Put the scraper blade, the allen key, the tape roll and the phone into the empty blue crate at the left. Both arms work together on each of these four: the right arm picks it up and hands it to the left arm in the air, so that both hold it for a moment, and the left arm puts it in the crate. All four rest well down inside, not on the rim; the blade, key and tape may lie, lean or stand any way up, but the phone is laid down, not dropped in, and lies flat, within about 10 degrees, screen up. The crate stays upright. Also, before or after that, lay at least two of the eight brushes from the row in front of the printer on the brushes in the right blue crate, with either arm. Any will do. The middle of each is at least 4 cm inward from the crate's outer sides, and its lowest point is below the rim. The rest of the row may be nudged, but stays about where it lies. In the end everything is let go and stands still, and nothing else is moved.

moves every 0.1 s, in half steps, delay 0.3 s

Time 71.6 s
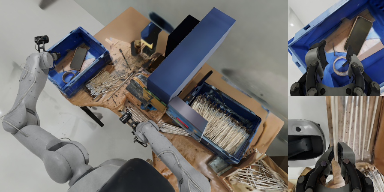C571 R486794304471591529569499572007e550720226 L366759410485578560598505518041e370704292

hold
R522492482501504502493
R544484465504506502493
R546488468504506502493
R549486469504508502493
R554482463504508502493
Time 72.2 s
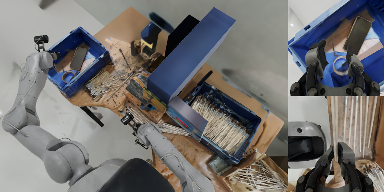C571 R487793302469590531570500571008e554721224 L366759410485578561598505518041e370704292

R557482463504508502493
R559482462504510502493e547504441
R558482458501512502493e543506436
R553484457501512502493
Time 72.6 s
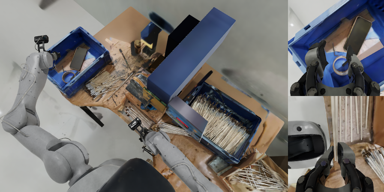C571 R498789294469588535574500567008e566720213 L366759410485578560598505518041e370704292

R551484458501512502493
R554482455501514502493
R554482458501514502493
R554480458500514500493
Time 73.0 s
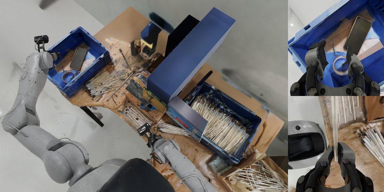C571 R509786286471587539579500561008e574720201 L366759410485578560598505518041e370704292

R554478455500516500493
R551478458502516499493
R553480457502516499493e516496431
R554478455500516500493e513496428
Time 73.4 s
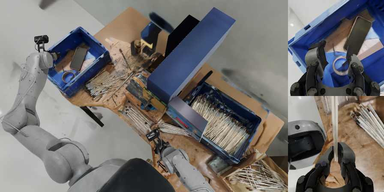C571 R518783279473587541584500554008e580719191 L366759410485578560598505518041e370704292

R551482455498516501493
R550482453500518500493
R552480452500518500493
R549480454500516500493
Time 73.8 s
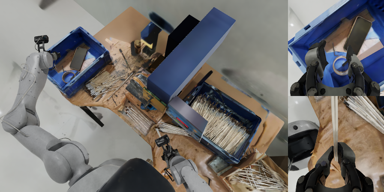C571 R529778269479587545590500543008e584717175 L366759410485578560598505518041e370704292

R554480458500518500493
R555478457500518500493
R556478461500518500493
R559478469499518498493
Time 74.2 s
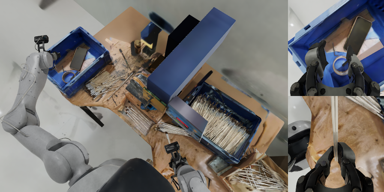C571 R539774260485587547595500531008e585713162 L366759410485578560598505518041e370704292

R565478475499520498493
R563478479497520499493
R568480492496522501493
R574482505496524501493e498502497
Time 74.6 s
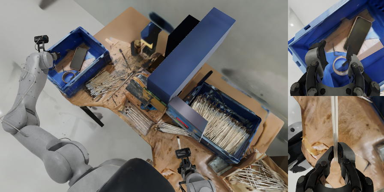C571 R550770253490587548598500519008e584709151 L366759410485578560598505518041e370704292

R570482510497522499493e499504503
R561488521496518501493
R560490534494518502493
R557488541496518501493
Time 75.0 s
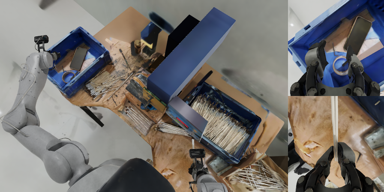C571 R564766251498589546600501504008e583707148 L366759410485578560598505518041e370704292

R552490544496516501493
R551490550494516502493
R548490552494514502493
R546490553494514502493
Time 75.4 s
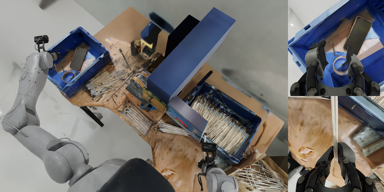C571 R576765257503591542600501490008e585708154 L366759410485578560598505518041e370704292

R549490554494516502493
R547492550494514502493
R547494550494514502493
R550494551493514500493
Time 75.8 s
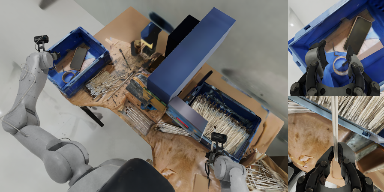C571 R587764266506593537598502479008e586708166 L366759410485578560598505518041e370704292

R547494550493514500493e496474568
R545498551494514502493e491472572
R551500553493514500493
R548502549493514500493
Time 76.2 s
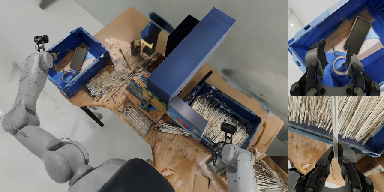C571 R596763275508594532595502469007e586707178 L366759410485578560598505518041e370704292

R539520546496512501493
R536534541496510501493
R530538533496508501493
R515524521496504501493
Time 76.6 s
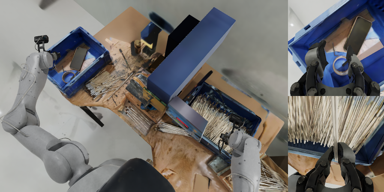C571 R607764284510596526591501459007e583703193 L366759410485578560598505518041e370704292

R504524512e487496526
R502528506e492500513
R506526501
R502522503
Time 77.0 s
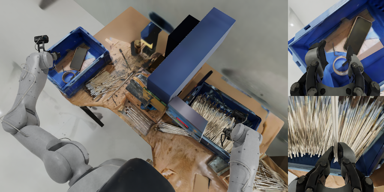C571 R613771291511597523589501454007e578704205 L366759410485578560598505518041e370704292

R498522501
R498518501
R499514503
R499514503
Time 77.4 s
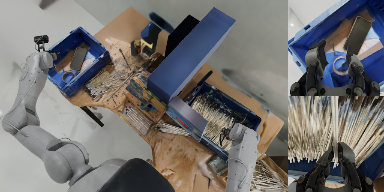C571 R614775291511597523589500454007e576705207 L366759410485578560598505518041e370704292

R499514503
R500514500
R500508500
R500504500
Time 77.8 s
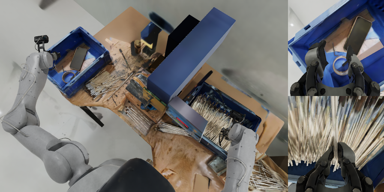C571 R614778292511597523589500454007e575706208 L366759410485578560598505518041e370704292

hold
hold
hold
R498502501500500500515
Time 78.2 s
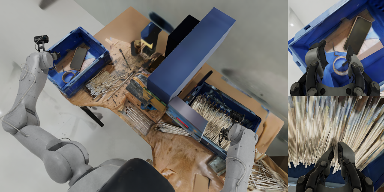C571 R614779292511597523589500454007e575707208 L366759410485578560598505518041e370704292

R498500501500500500515
R500500500500500500511
hold
R495472496
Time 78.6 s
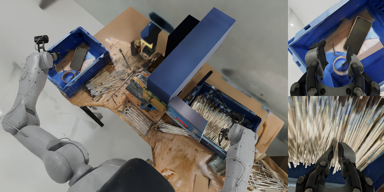C571 R614779292511597523589500454014e575707208 L366759410485578560598505518041e370704292

R492444491
R490412490
R489396488
R497430495
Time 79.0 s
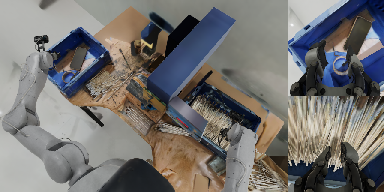C571 R613777291511597522589500454021e576705207 L366759410485578560598505518041e370704292

R503472501
hold
hold
hold
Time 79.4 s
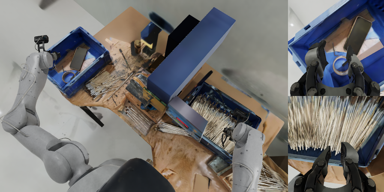C571 R611762289511597522589500454021e580699202 L366759410485578560598505518041e370704292

hold
hold
hold
hold
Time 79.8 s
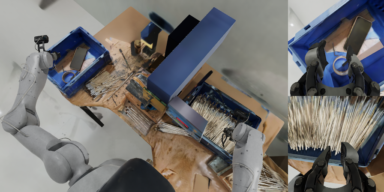C571 R611762289511597523589500454021e580699202 L366759410485578560598505518041e370704292

hold
hold
hold
hold
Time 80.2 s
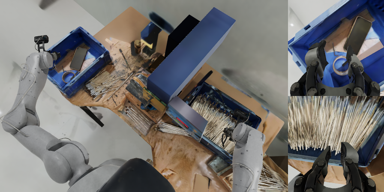C571 R611762289511597523589500454021e580699202 L366759410485578560598505518041e370704292

hold
hold
hold
hold
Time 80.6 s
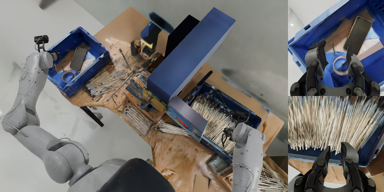C571 R611762289511597523589500454021e580699202 L366759410485578560598505518041e370704292

done
